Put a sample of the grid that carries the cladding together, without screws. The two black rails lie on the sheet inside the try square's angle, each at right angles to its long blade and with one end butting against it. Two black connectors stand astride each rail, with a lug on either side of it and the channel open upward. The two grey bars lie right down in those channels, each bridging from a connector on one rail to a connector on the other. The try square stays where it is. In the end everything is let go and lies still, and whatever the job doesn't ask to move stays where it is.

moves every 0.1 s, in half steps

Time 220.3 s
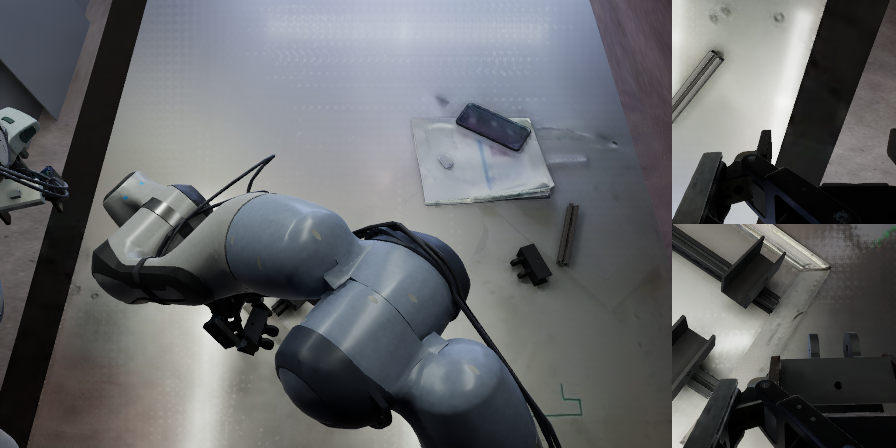C559 R468751346556574462480468407076e509641307 L363737397500600500404500472088e401617298

R556488617433482593490
R565498606440480603490
R579504584453478609490
R589504567463476612490
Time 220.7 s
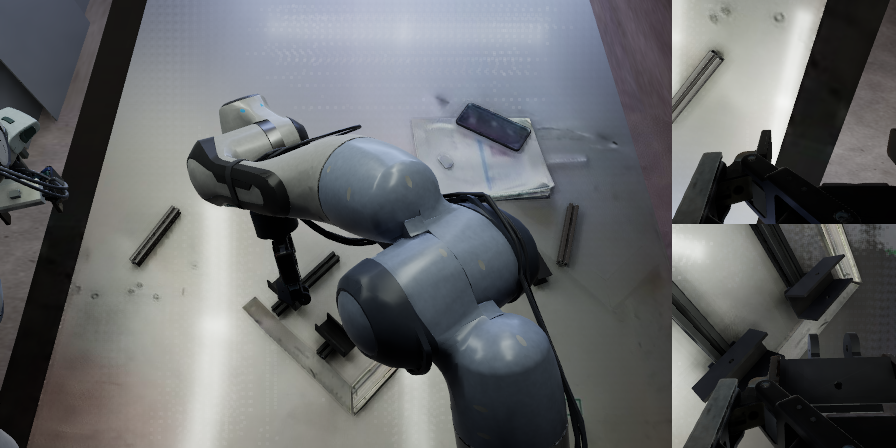C559 R484749367519578440520437425076e528641319 L363737397500600500404500472088e401617298

R603506544477478611490
R611508525487480608490
R605520503497484593490
R593526489504488580490
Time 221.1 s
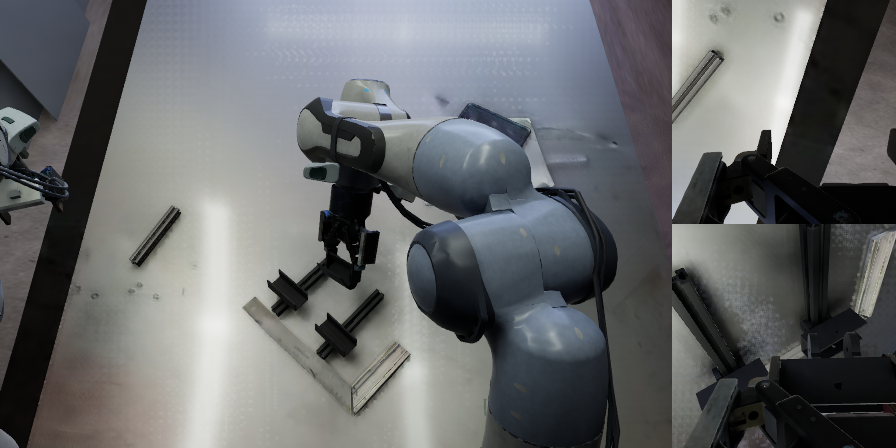C559 R504753374485573434559453435076e546641323 L363737397500600500404500472088e401617298

R560534480506494556490
R532540475506496538490
R502540478504500522490
R482538482503500512490
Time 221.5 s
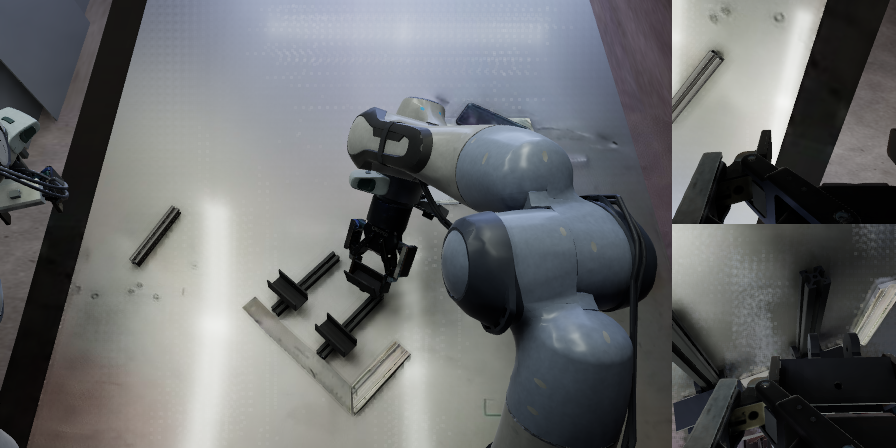C559 R513760373473571435569467436076e554640324 L363737397500600500404500472088e401617298

R477532488501502506490
R477528492
R481520496
R486514497
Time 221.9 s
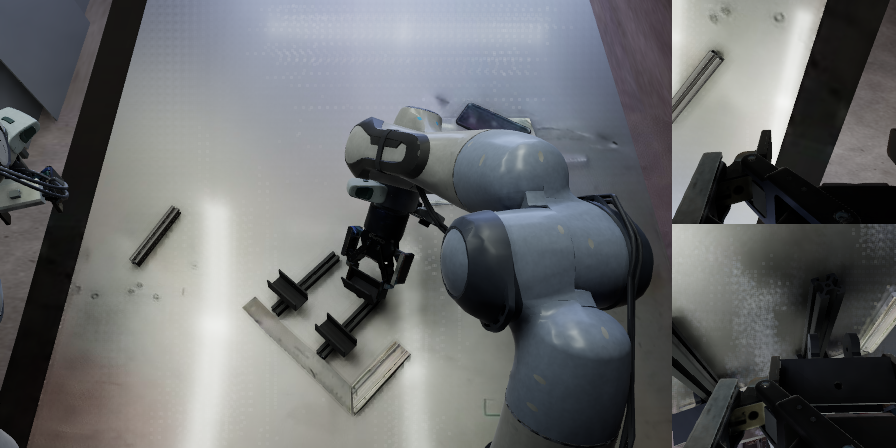C559 R512764372473571435570468436076e554642325 L363737397500600500404500472088e401617298

R486506497
R486502499
R486500499
R486500499
R488500499
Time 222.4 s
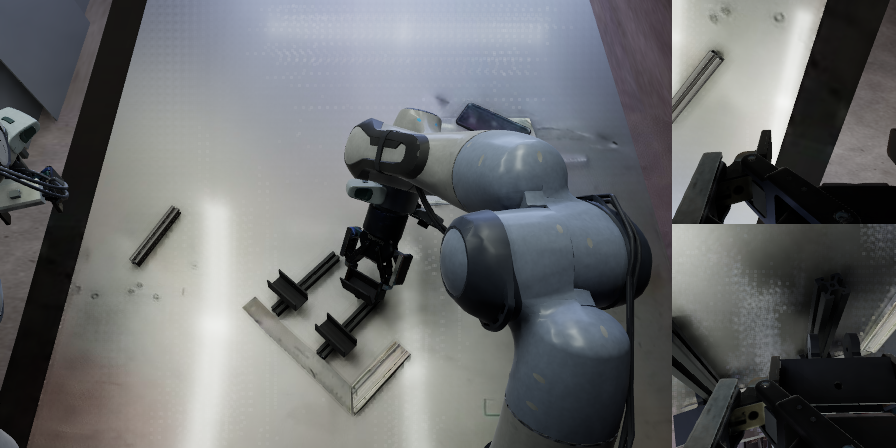C559 R511764372472571435570469436076e554642325 L363737397500600500404500472088e401617298

R492500499
hold
hold
R504502498
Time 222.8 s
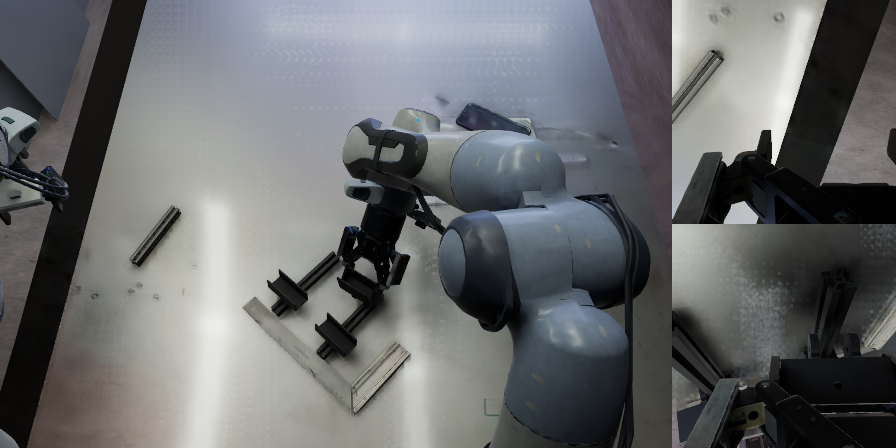C559 R509764372471570435570469435076e553642325 L363737397500600500404500472088e401617298

R504502498
hold
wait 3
R500502498502498498490
R498506498504496496490
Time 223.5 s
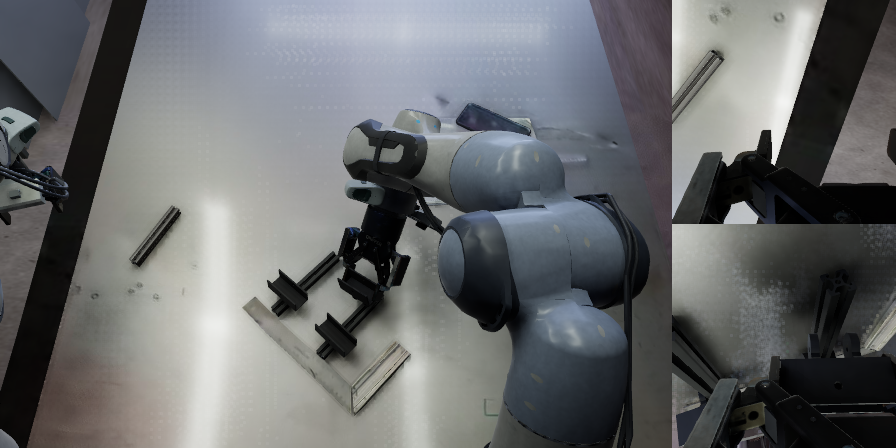C559 R510765372471571435569469435076e553642325 L363737397500600500404500472088e401617298

R500508496506496495490
R501510494505496493490
R507508491503496494490
R513506491503496494490
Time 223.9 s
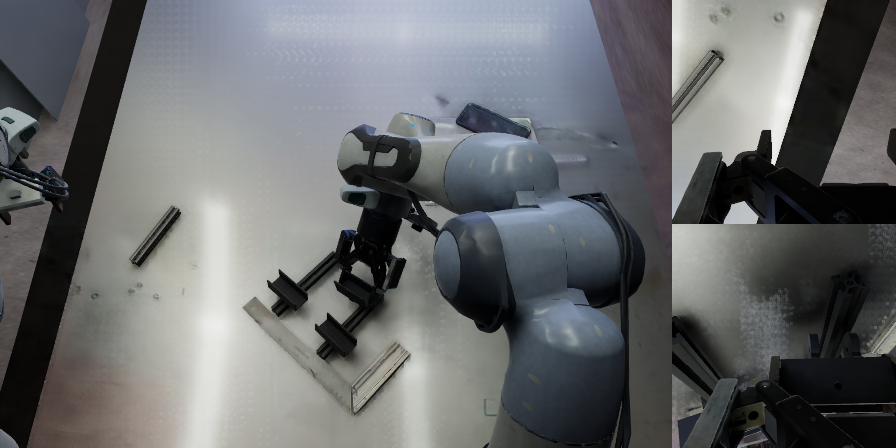C559 R508767371472572436569469435076e552642325 L363737397500600500404500472088e401617298

R517502492502496496490
R519500492502496496490
R519498492502496496490
R517498492502496496490
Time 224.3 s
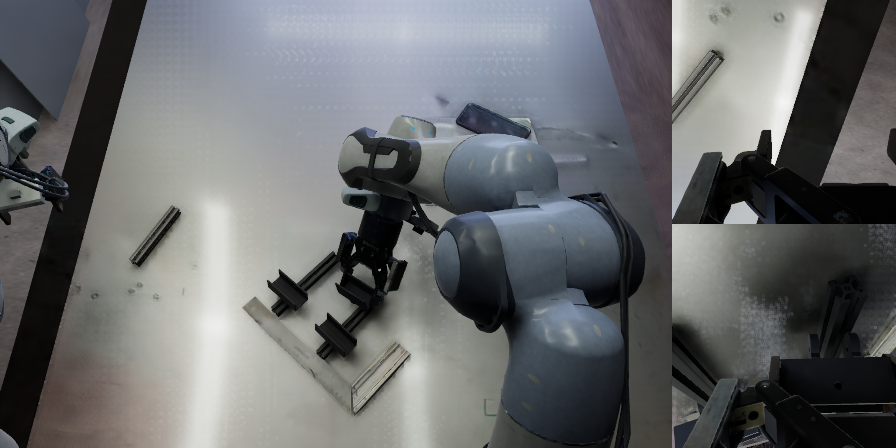C559 R509768370472572436569469435076e552642325 L363737397500600500404500472088e401617298

R515496492504496496490
R517496492504496496490
R515496492504496496490
R516496494
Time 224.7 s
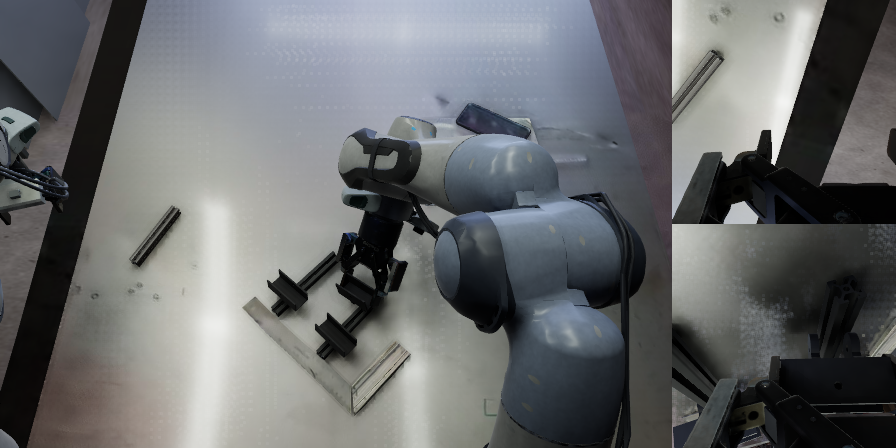C559 R509768370472572437569469435076e552642325 L363737397500600500404500472088e401617298

R516496494
R516496494
R516496494
R514496495
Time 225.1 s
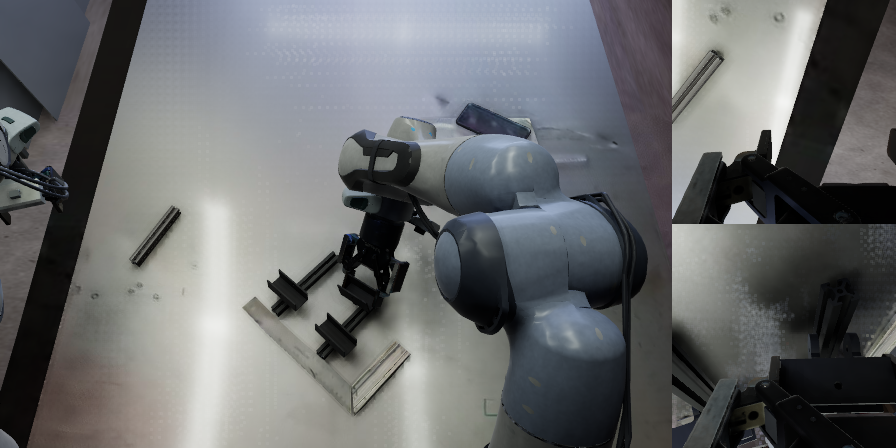C559 R510768370474573437570469435076e552641324 L363737397500600500404500472088e401617298

R508496497
R504498500
hold
hold
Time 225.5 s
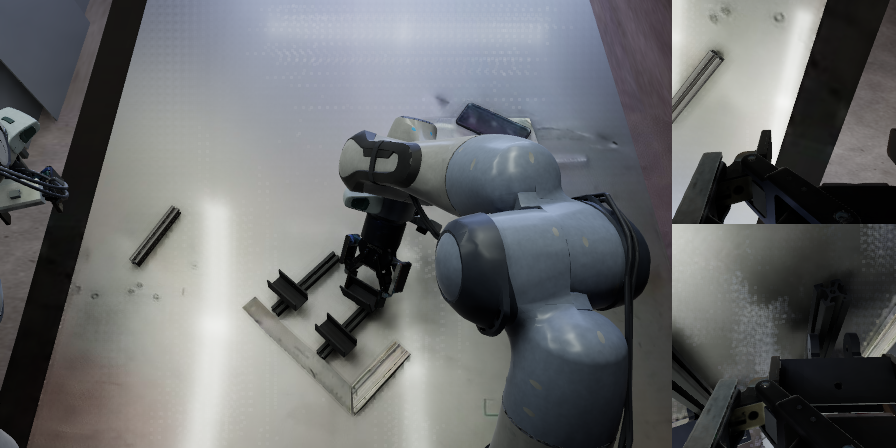C559 R511767369475573437570469436076e552640323 L363737397500600500404500472088e401617298

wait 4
R500502500498502502490
R502502498
R504504496498506502490
R504506496498506502490
R500508496500506502490
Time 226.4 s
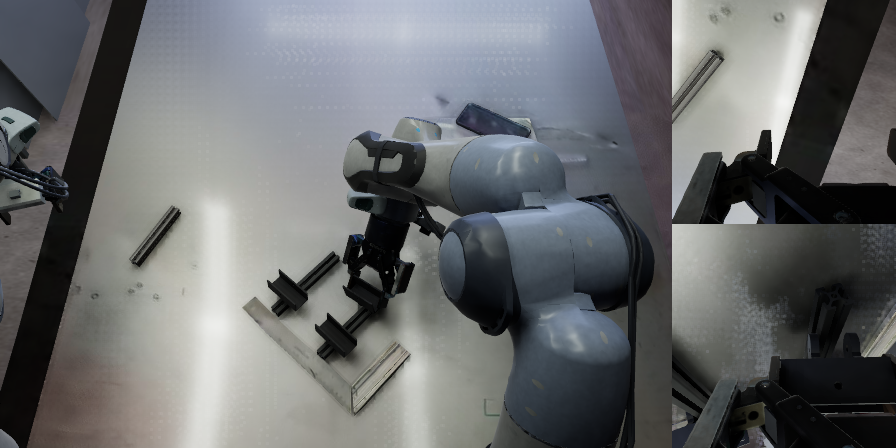C559 R513767369474573437569469435076e553640323 L363737397500600500404500472088e401617298

R496508496500506504490
R493506495503506506490
R491506495505504508490
R491508495507504509490
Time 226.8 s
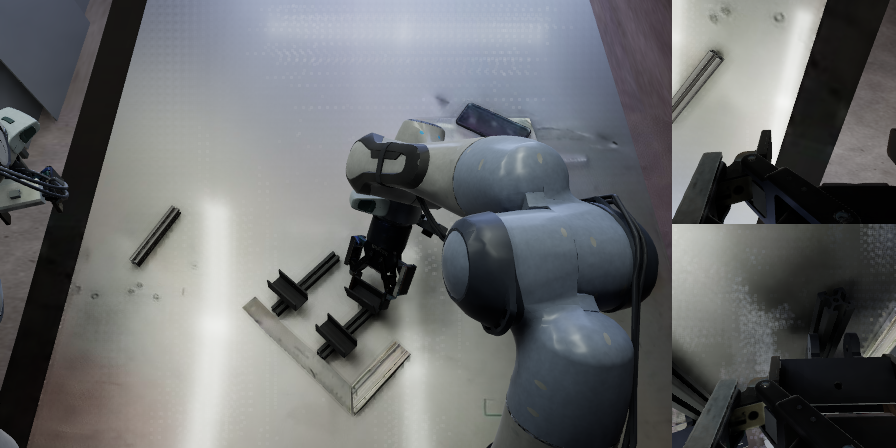C559 R513768369473574438569470434076e554640323 L363737397500600500404500472088e401617298

R489508495509504513490
R489510495512506515490
R489512495514506519490
R489512495516504518490
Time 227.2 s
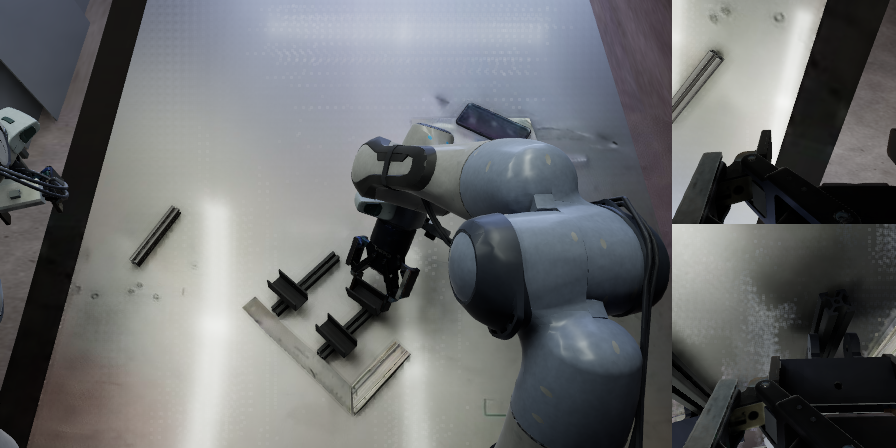C559 R514768369469575442571478433076e555637321 L363737397500600500404500472088e401617298

R487514495516504520490
R487514495518504520490
R485514495518502520490
R484512498516502518490
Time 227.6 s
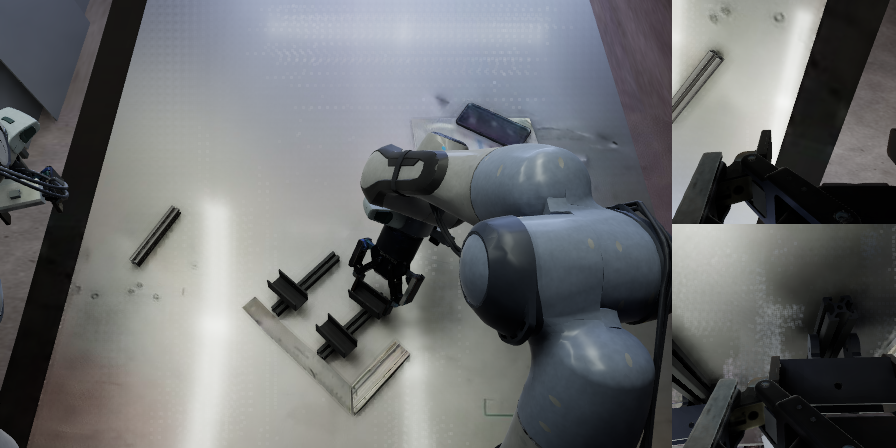C559 R514769368463577448573490432076e557635318 L363737397500600500404500472088e401617298

R482510498514502519490
R482508500510502515490
R482504502507502513490
R484500504505504510490
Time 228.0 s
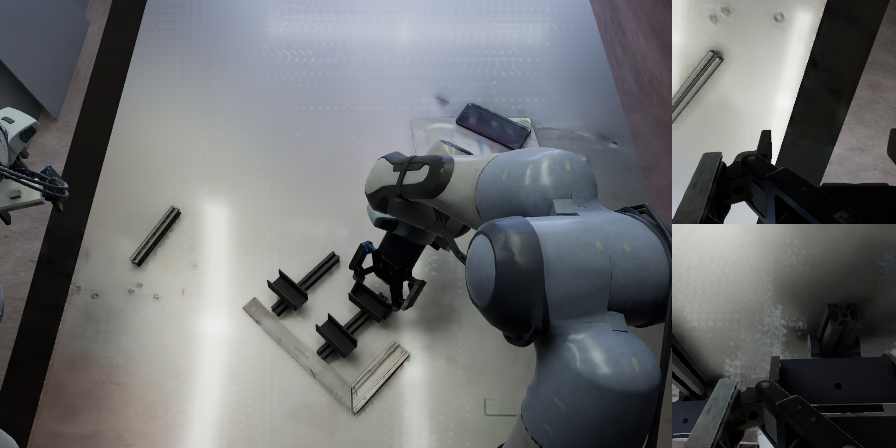C559 R514771368459577451574497433076e558634318 L363737397500600500404500472088e401617298

R484498504503504508490
R484498504503506506490
R484498504500506504490
R484498504500506504490
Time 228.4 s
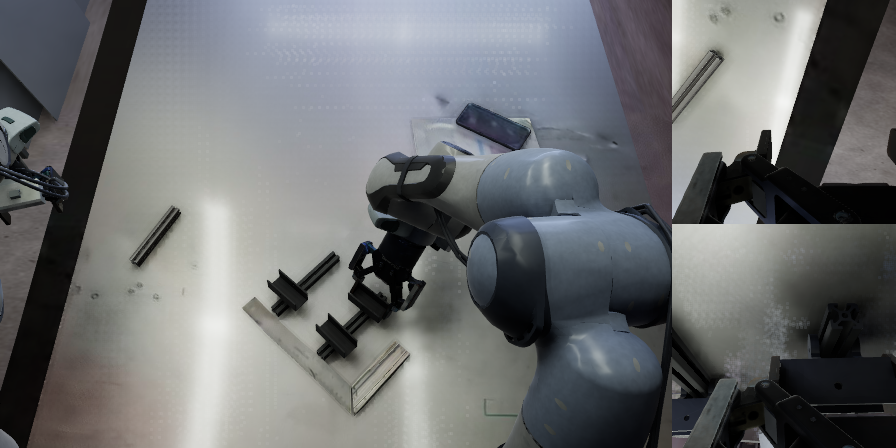C559 R514771368458577452574498433076e559634318 L363737397500600500404500472088e401617298

R486498503
R486498503
R490498501
R494498501
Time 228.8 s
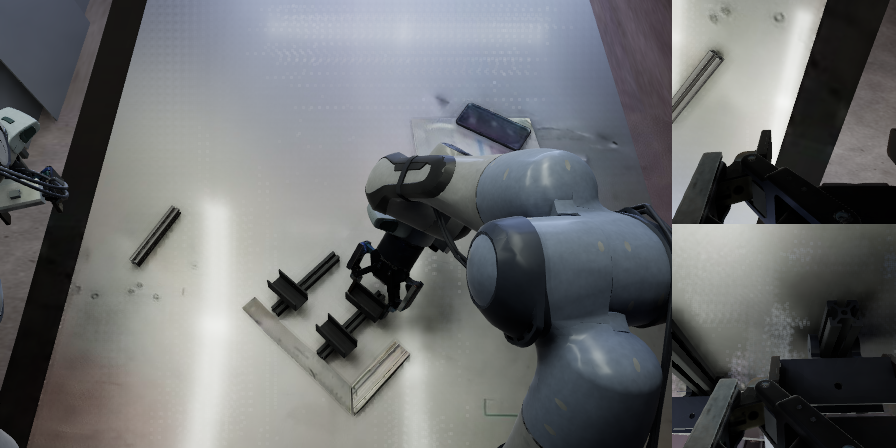C559 R512771368457577453573499432076e559634318 L363737397500600500404500472088e401617298

hold
hold
hold
R500498502500500500514 L508502503500506500462
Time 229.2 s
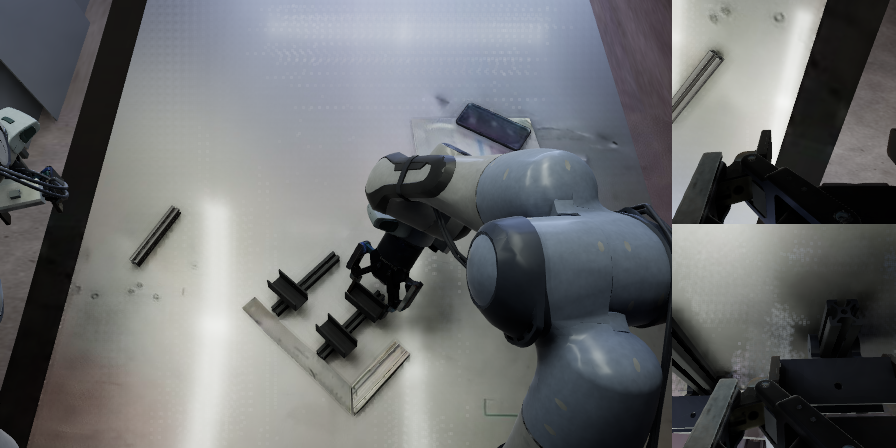C559 R512771368456577453573500432076e558634318 L363737397500600500404500472087e401617298

R500498502500500500511 L519506506500510500462
R500498502500500500511 L544514514500524500464
R500498502500500500508 L566524519500536500479
R502492502 L600536530500556500494
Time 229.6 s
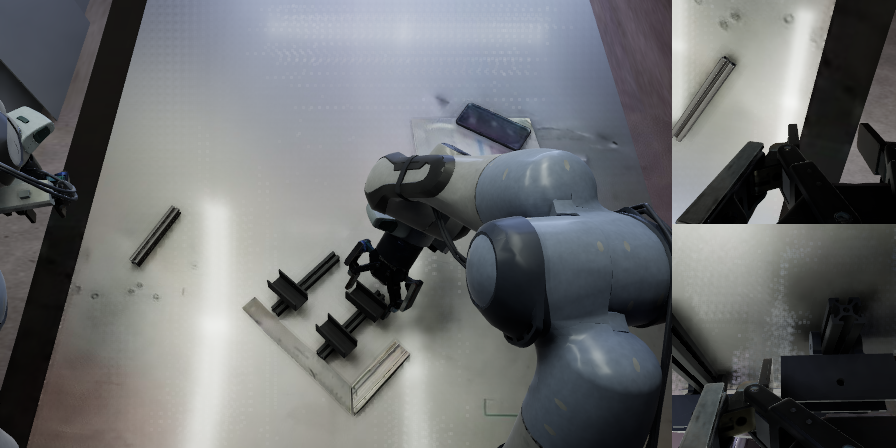C559 R511771368456576453573500432087e558634317 L369738399500600500402500482050e402617299

R504486504 L625548540500568500500
R509468507 L643556546500578500500
R511452507 L650562549500582500500
R515428509 L633570545500574500500
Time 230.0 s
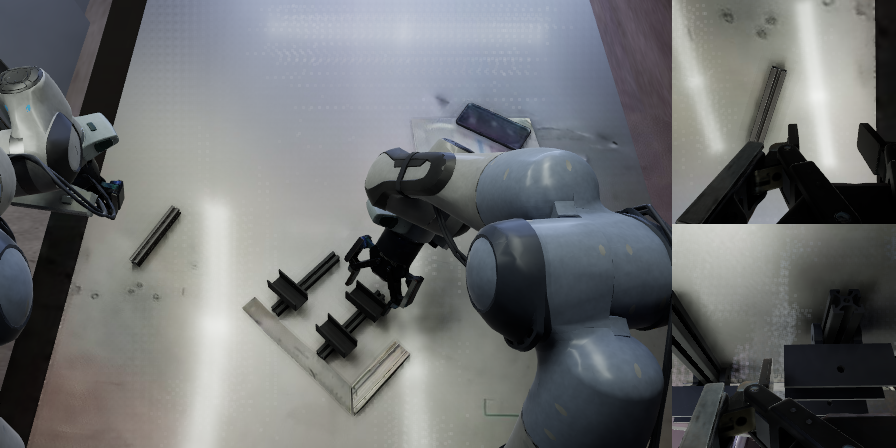C559 R512769369456577454573501432087e558633316 L388744404500600500401500515050e405618303

R519408512 L613574543500566500500
R536404516 L578574536500550500500
R550408521498506498500e520472460 L552574533500538500500
R577430524496514498500e531480469 L525566526500522498500
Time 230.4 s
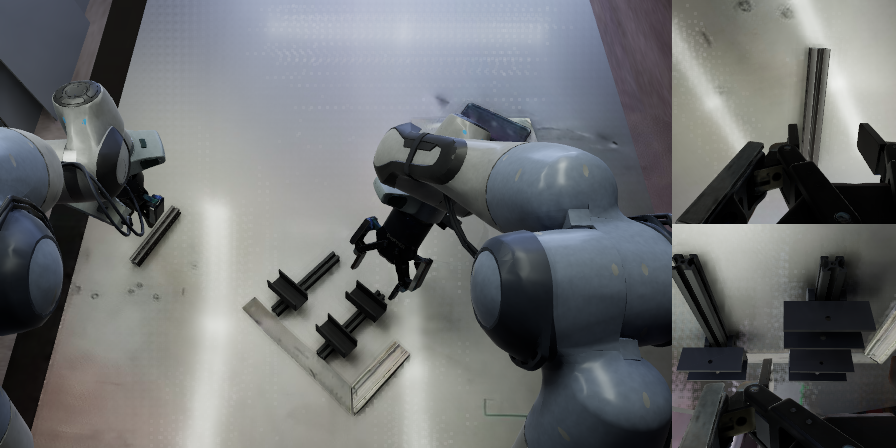C559 R515754372456577455573502432087e558628310 L404756408499600499409500542050e409623311

R599450526496518498500 L510558521500514498500
R630474529494522499500 L504544516502508498500
R652490533494524499500 L501532514502506498500
R673500537494526499500 L503518514
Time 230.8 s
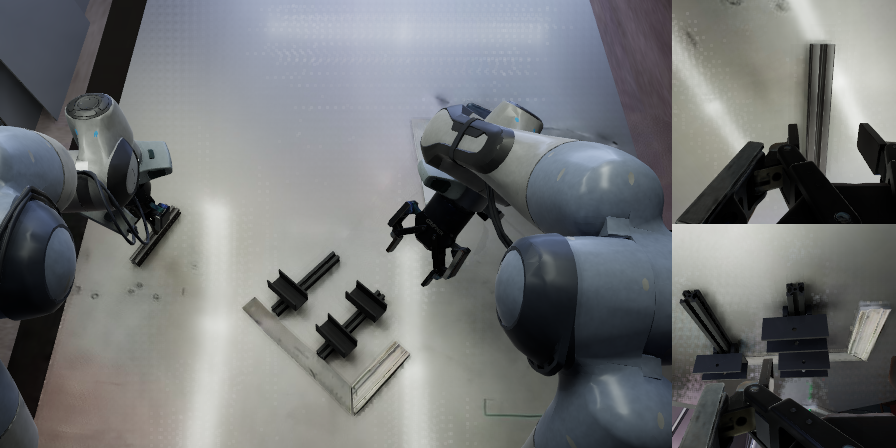C559 R532749376450577461564502423087e564626306 L404763408499600499411499545050e410626315

R683504540494526499500 L505510512
R685508542494526499500 L505504512
R686512546494524499500 L505502512
R686518546492524501500 L505502512
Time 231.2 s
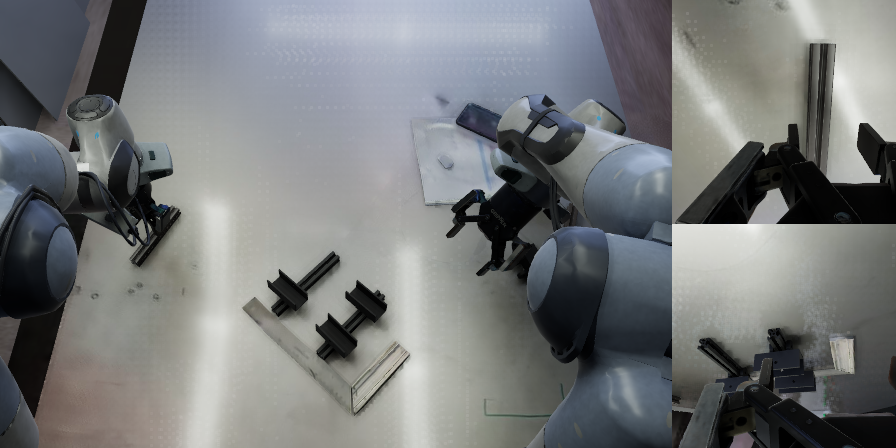C559 R555747381445578469553503415087e570627306 L404764409499600500411499545050e410626316

R686520546492524501500 L505502512
R679528544492522501500 L503504510
R671534541492520501500 L501504506
R646550535492516501500e589584541 L500504504
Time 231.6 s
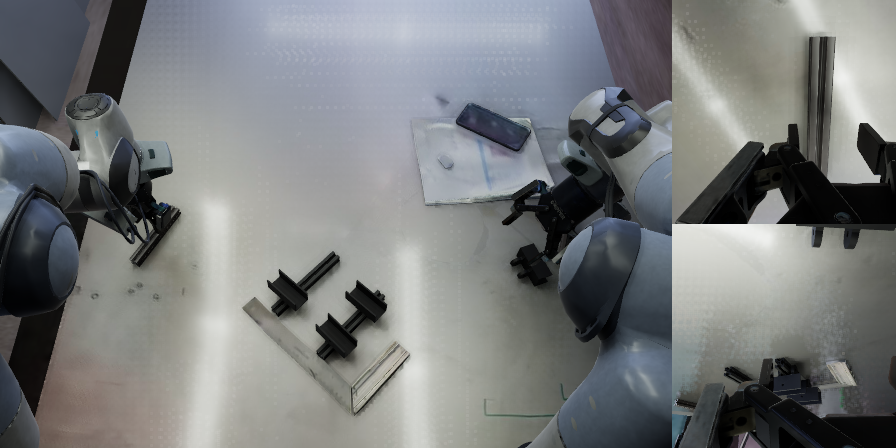C559 R583748389440577478538504408087e581634310 L405764410500600500411500546050e410626317

R623564528490512501500e583586542
R588578519490508501500
R560584514490504501500
R535580507490500499500
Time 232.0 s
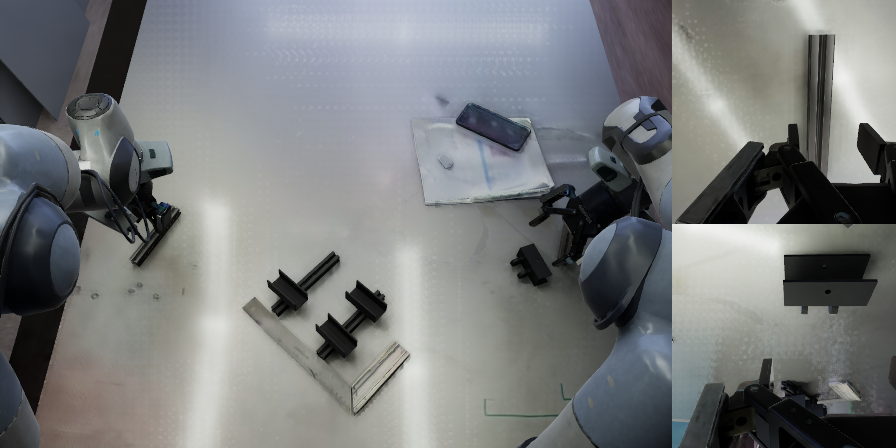C559 R595755392438576481533503406087e589642313 L405764410500600500412500547050e410627317

R522574504492498499500
R518562502494498497500
R518552500494498497500
R520540498494498497500
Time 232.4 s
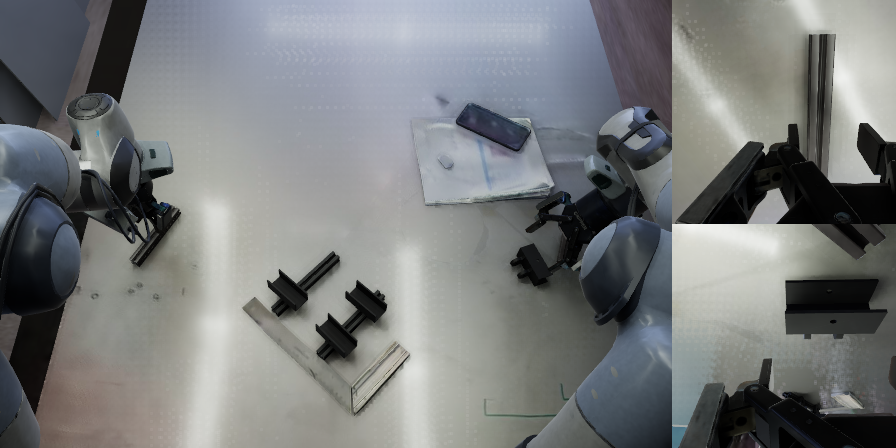C559 R595762392438576481532502405087e591646316 L405764410500600500412500547050e410627317

R520532496496498496500e528528503
R520528496495498494500e526524501
R518524496496498496500
R518524494494500497500
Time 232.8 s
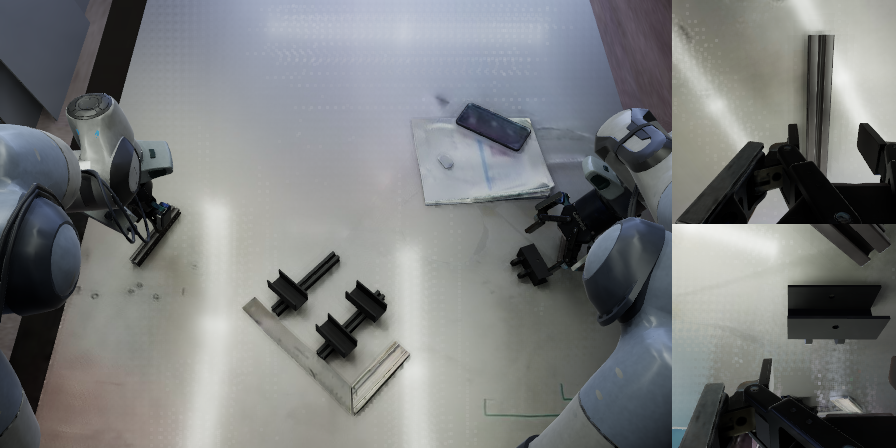C559 R596763392439576480534503406087e592647316 L405764410500600500411500547050e410627317

R518524494494500497500
R516522496494502499500
R510516501
R506508503
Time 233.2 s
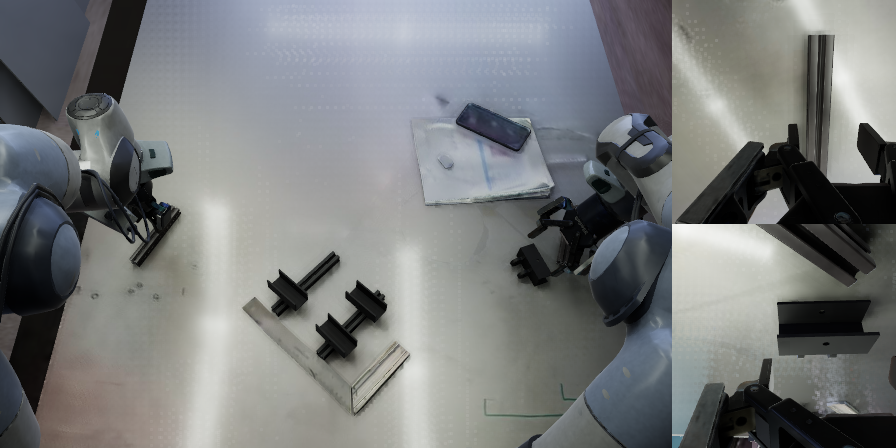C559 R597765391439576479533500406087e594649316 L405764410500600500411500547050e410627317

hold
R498494500
R496492498
R498492496
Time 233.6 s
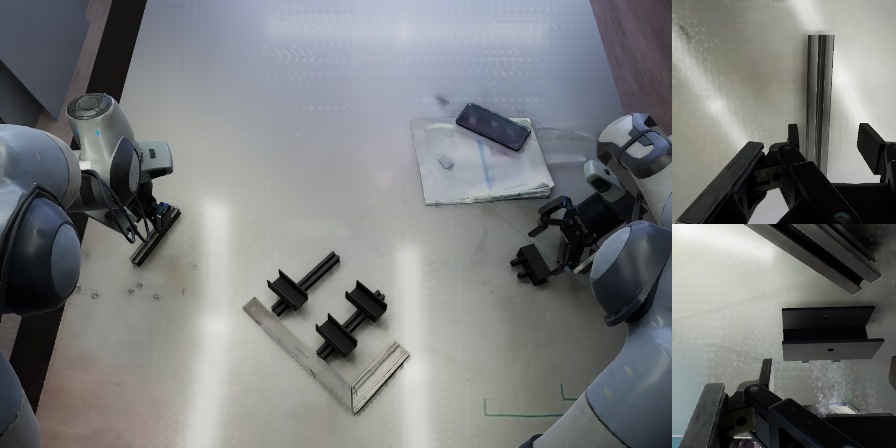C559 R598766393439576479533500406087e595650316 L405764410500600500411500547050e410627317

R497494494
R499496494
R499496494
R499496494
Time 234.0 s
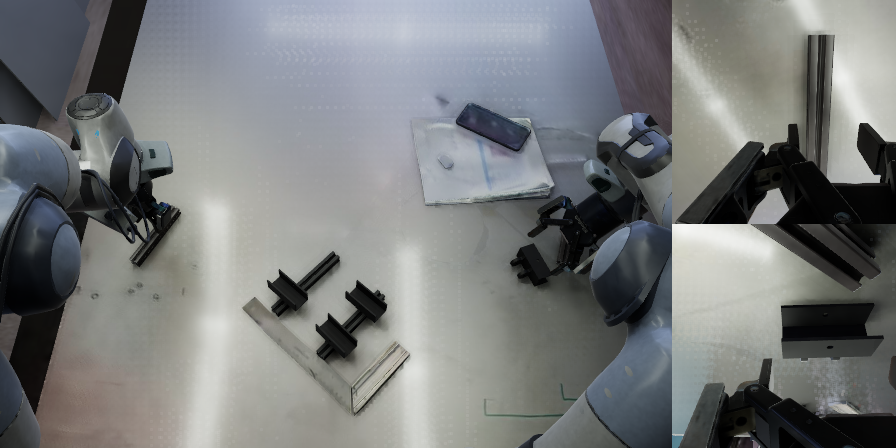C559 R598766392439576478533500406087e595650316 L405764410500600500411500547050e410627317

R500498496
R500498496
hold
R500500498
R498506496500498498500
R496510496
R493514495
R491518495
R491522495
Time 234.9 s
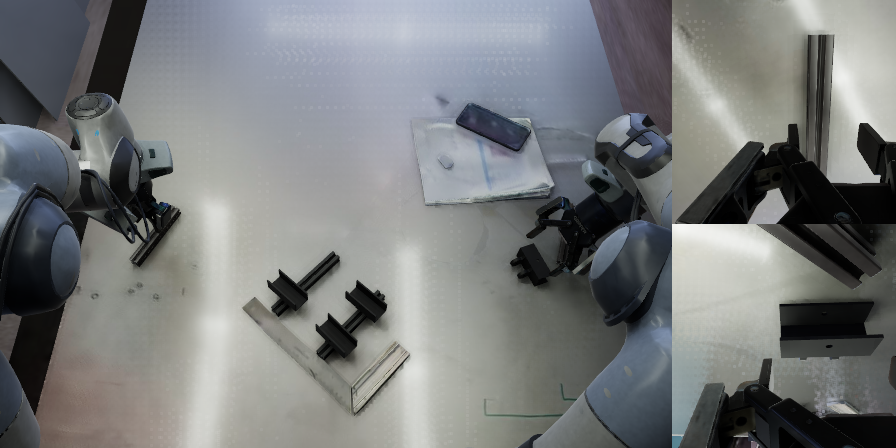C559 R597766392439576478534499406087e594650316 L405764410500600500411500547050e410627317

R494524497e508504497
R494526499e510506497
R492526503
R490526505
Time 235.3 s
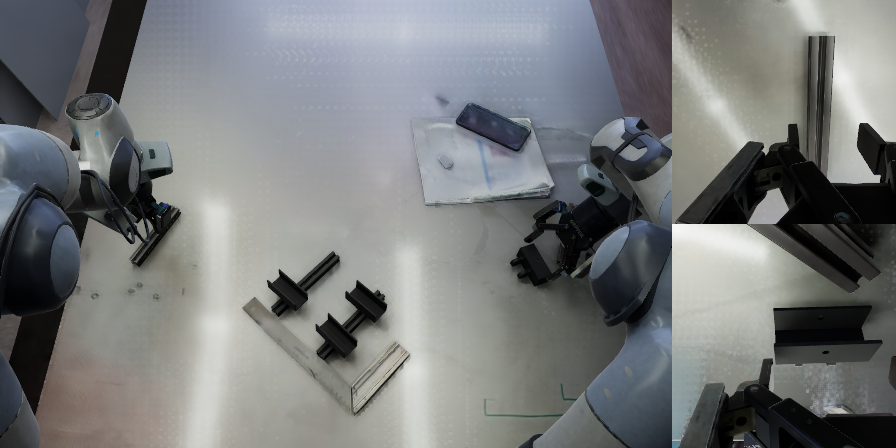C559 R596768390440576476535498406087e594650316 L405764410500600500411500547050e410627317

R490526505
R490528505
R490528505
R490528505
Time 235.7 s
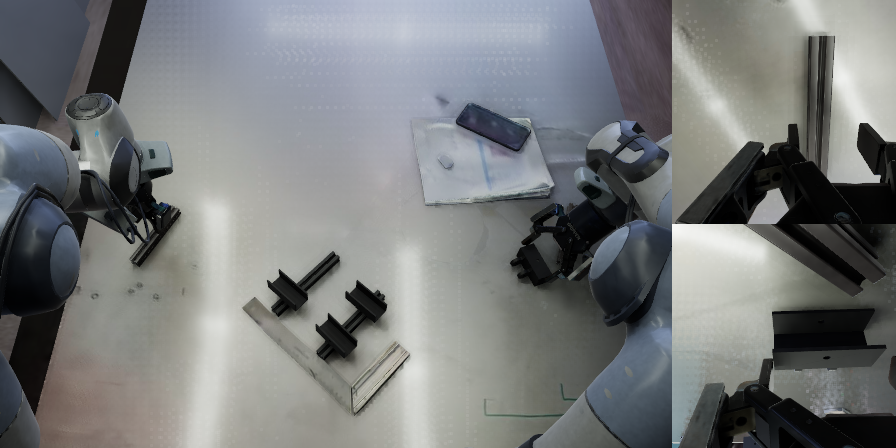C559 R595770390440577476535498406087e594650316 L405764410500600500411500547050e410627317

R490530505
R490528505
R490528505e521514494
R493524507e523514494
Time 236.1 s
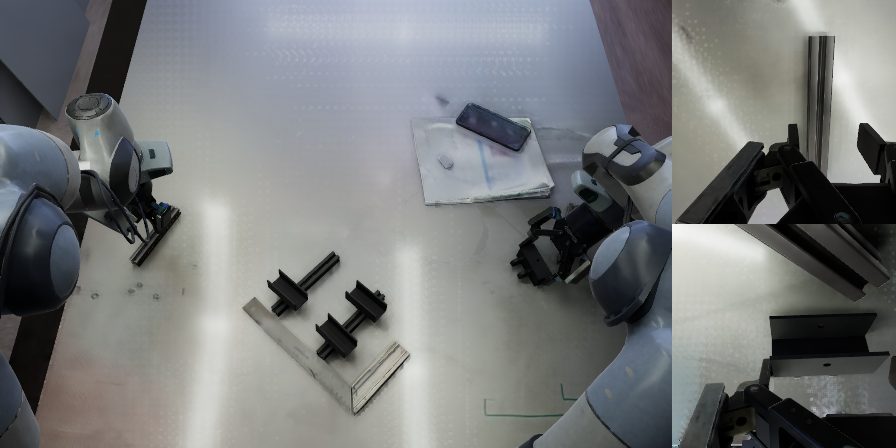C559 R595771389441577476535498406087e594650316 L405764410500600500411500547050e410627317

R493522509
R495518511504504504500
R497518510
R497516510
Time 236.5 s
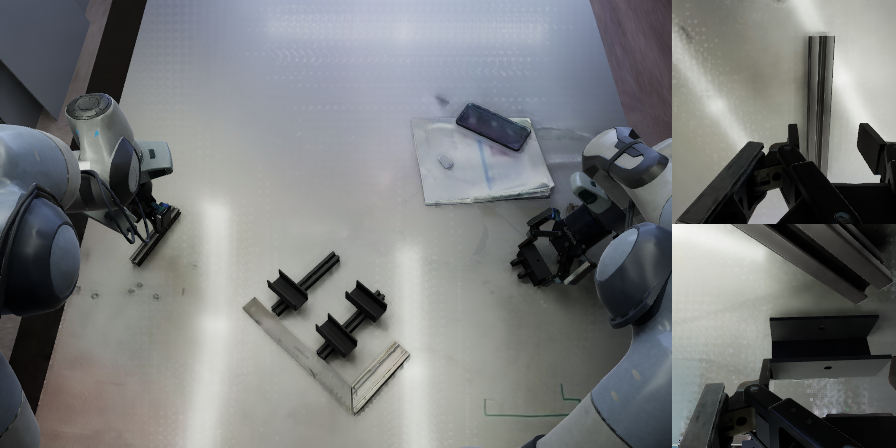C559 R594772389440577476535498406087e596651316 L405764410500600500411500547050e410627317

R497516510
R497514508
R498512504
R500506502
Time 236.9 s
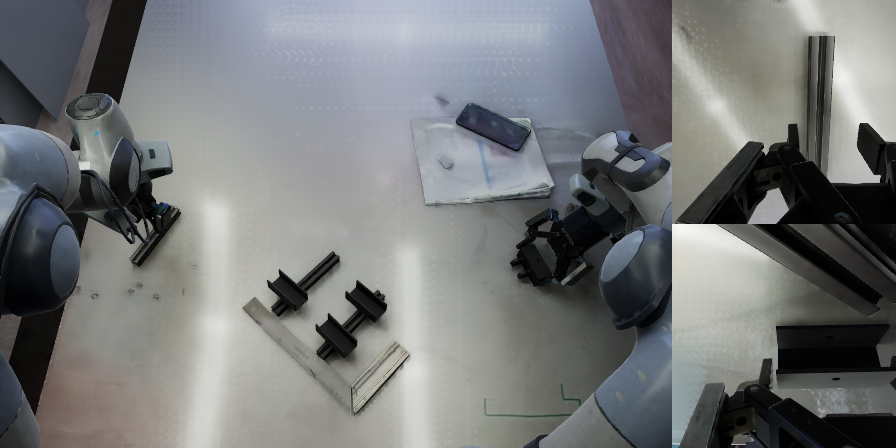C559 R594774390439576478534500406087e597652316 L405764410500600500411500547050e410627317

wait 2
R500496502
R500496502
R502496502
R502496502
R502496502
hold
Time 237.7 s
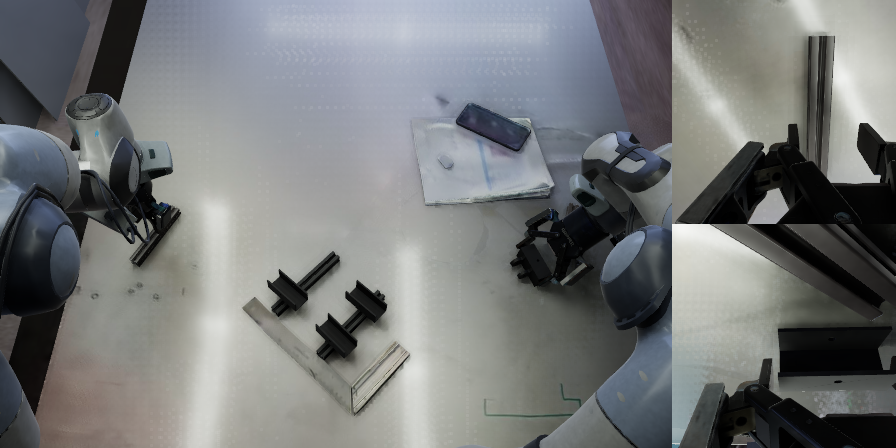C559 R594774390439576478533500406087e598652316 L405764410500600500411500547050e410627317

hold
hold
hold
hold
R500498498500498500460
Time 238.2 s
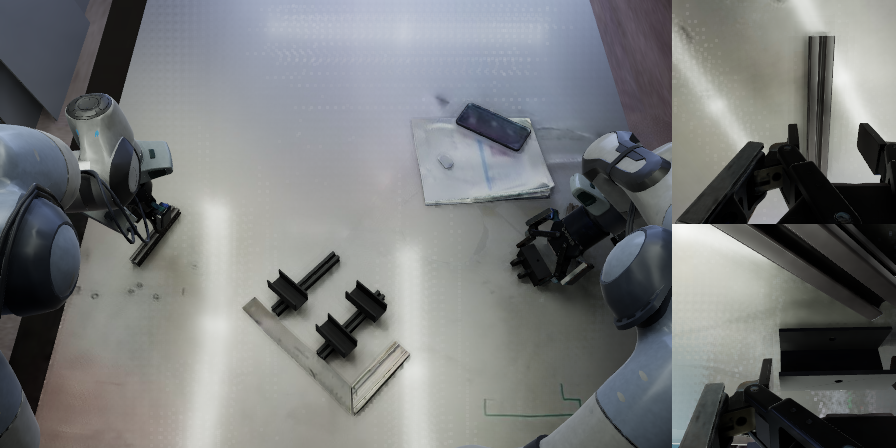C559 R594774391439576479533500406087e598652316 L405764410500600500411500547050e410627317

R500498498500498500460
R500498498500498500460
R498500496500498500460
R498502496500498500460
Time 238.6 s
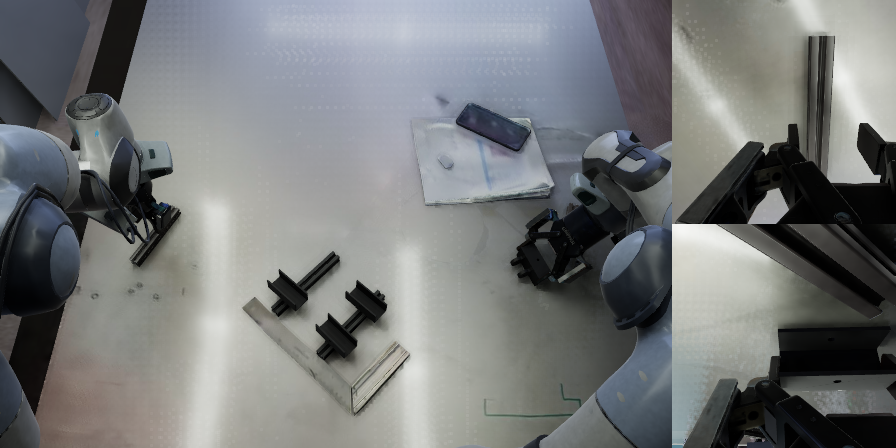C559 R594774391439577478534500406076e597652316 L405764410500600500411500547050e410627317

R498502496500500500460
R500500496
R500500496
R500500496
R500500496
R500494496
R500488498
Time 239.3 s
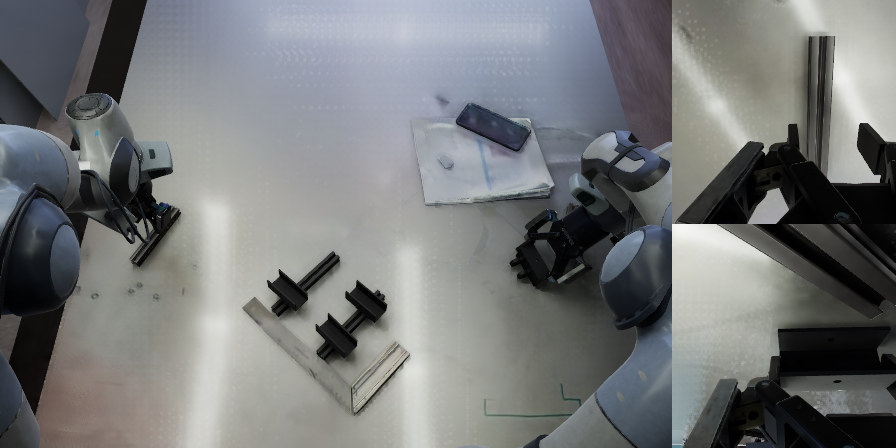C559 R594774390439576478534500406076e597652316 L405764410500600500411500547050e410627317

R500468498
R500450498
R496422498498502500490
R492402499496504500490
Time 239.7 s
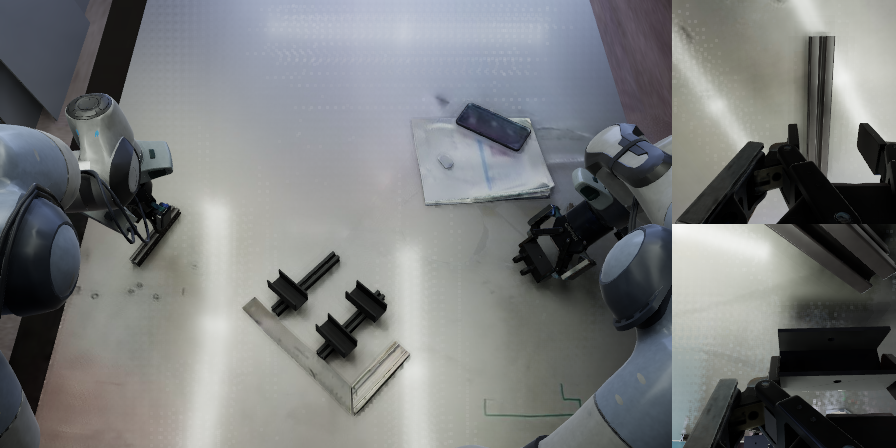C559 R594770390440577477535500406076e596650315 L405764410500600500411500547050e410627317

R474396501488514497490
R458396502479522494490
R426414505467536491490
R404430506457546488490
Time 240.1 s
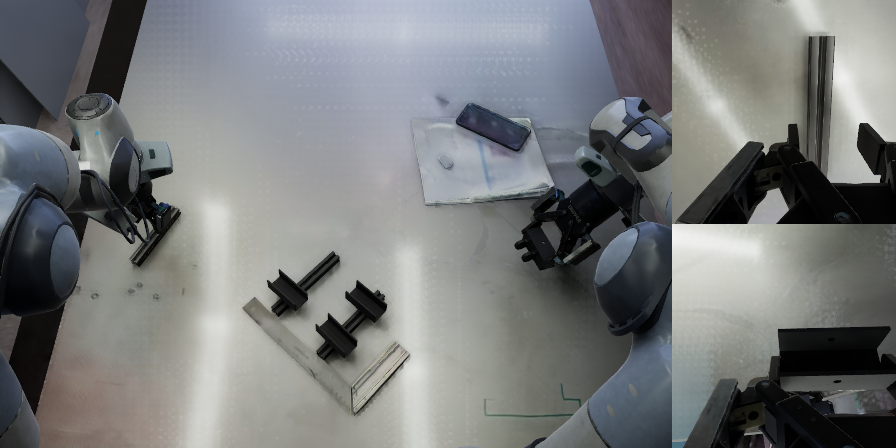C559 R590754390441576474524486404076e591642312 L405764410500600500411500547050e410627317

R380456506442558482490
R368474505433564477490
R364488504429568471490
R364494504427570469490
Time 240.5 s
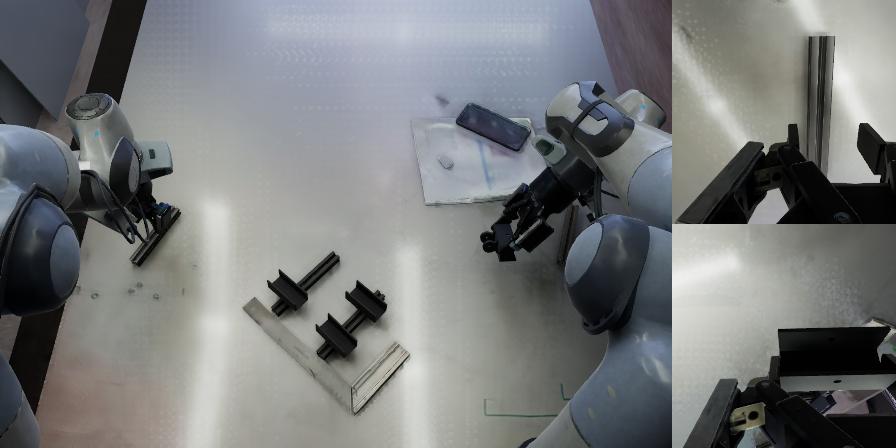C559 R573750391442574467496457410076e584639314 L405764410500600500411500547050e410627317

R366496504426570465490
R370494503426570463490
R370492503428570459490
R370492505427570457490
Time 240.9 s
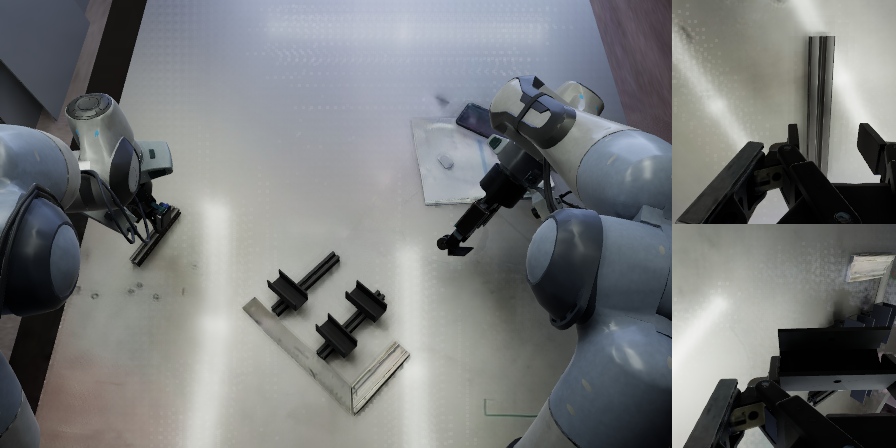C559 R551750390445572457452431446076e574639318 L405764410500600500411500547050e410627317

R368494507429568453490
R368494509429568451490
R369496513430566449490
R369496519430566447490
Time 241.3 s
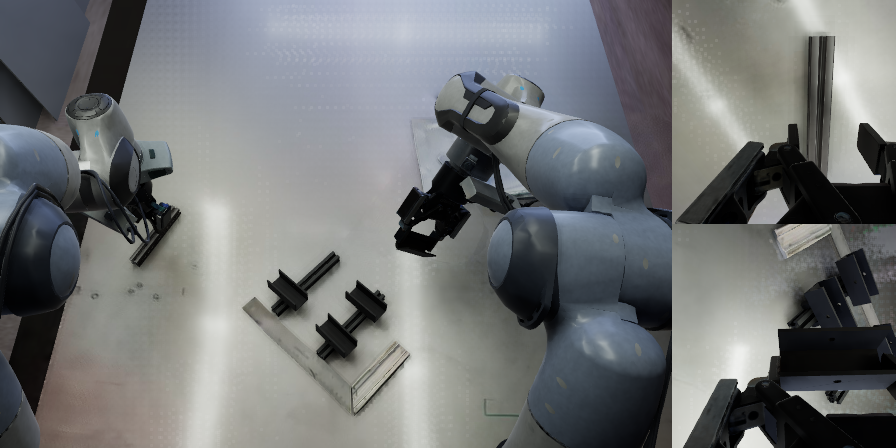C559 R533749389449570450425435487076e565639321 L405764410500600500411500547050e410627317

R368500523432564445490
R368504525432564443490
R366508528433564438490
R366510528435562436490
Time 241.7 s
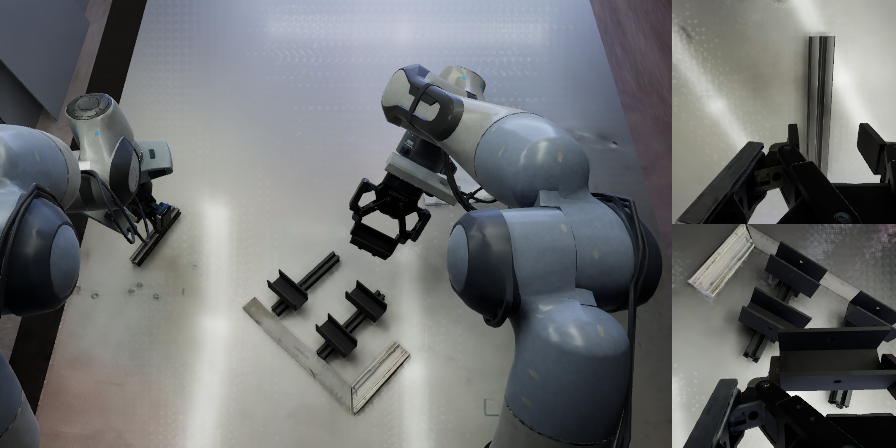C559 R511748388455567441411472536076e554644326 L405764410500600500411500546050e410627317

R370514527439558436490
R374518527443554437490
R392532527452546447490
R408546527459540454490
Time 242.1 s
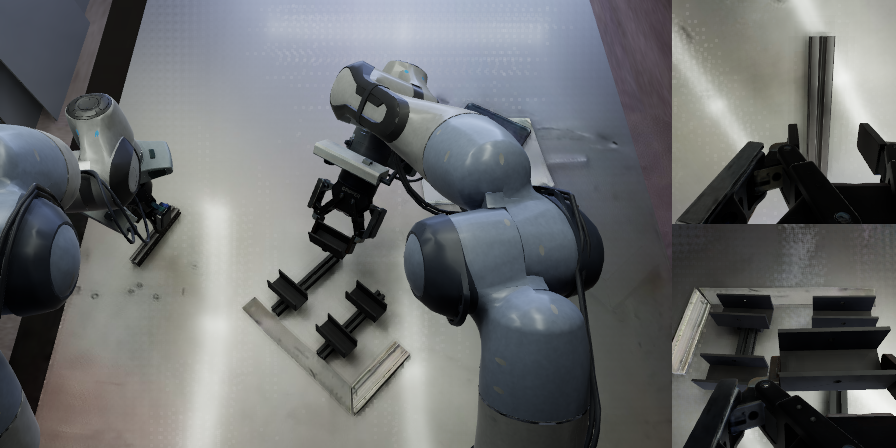C559 R494750389461564434421515560076e545651331 L405764410500600500411500546050e410627317

R434558527471530469490
R454564525478522478490
R472562523487516491490
R484554522492510497490
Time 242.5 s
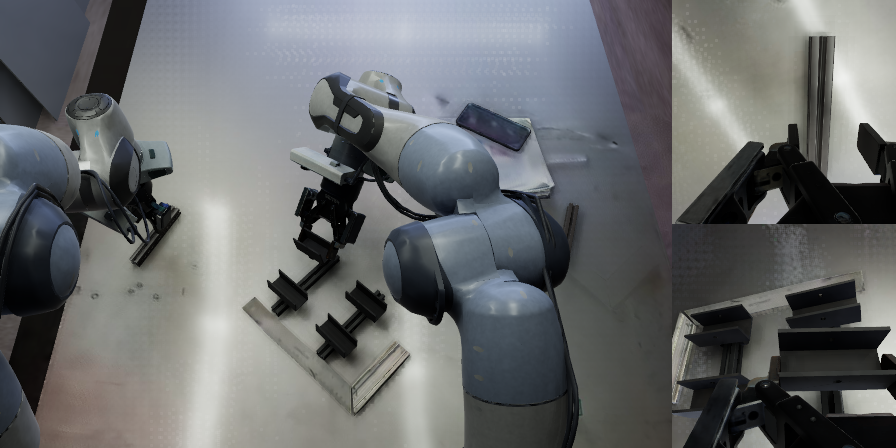C559 R488757389464563431430531564076e540660335 L405764410500600500411500546050e410627317

R488542519496508502490
R488532519498506502490
R484522518498506504490
R484516518498506504490
